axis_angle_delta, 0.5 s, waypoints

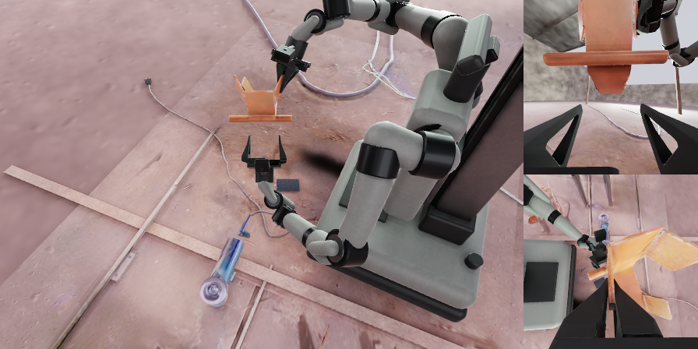R 402 21 516, 9 58 -81, 99 0 11, 5. L 430 64 341, 36 -74 57, -92 -39 7, 89. Camera 100 756 1145, 27 -55 -79, -90 -44 0

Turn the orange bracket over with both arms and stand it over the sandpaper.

right position: 0.1 -0.1 -0.1; rotation: -0.03 0.33 -0.94 0.4; gripper: 0.0
left position: 1.0 -2.1 1.2; rotation: -0.90 -0.10 0.43 18.8
